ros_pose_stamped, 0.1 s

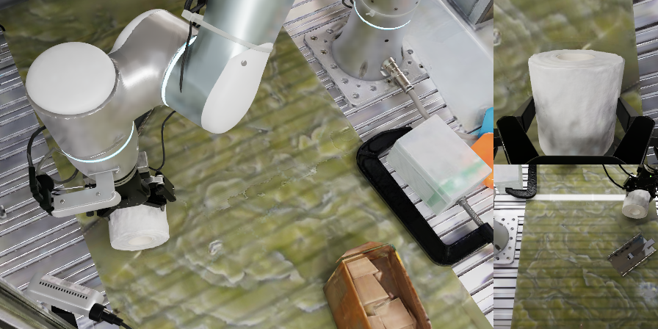R 625 152 88, 0 0 -100, 96 -28 0, 91. Camera 629 540 990, -23 -38 -90, -88 47 3
pose: {position: {x: 0.6246, y: 0.1524, z: 0.0883}, orientation: {x: 0.800, y: 0.600, z: -0.002, w: 0.001}}
gripper: {position: 0.0907}

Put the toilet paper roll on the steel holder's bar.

pose: {position: {x: 0.6270, y: 0.1531, z: 0.1060}, orientation: {x: 0.800, y: 0.600, z: 0.002, w: 0.002}}
gripper: {position: 0.0760}
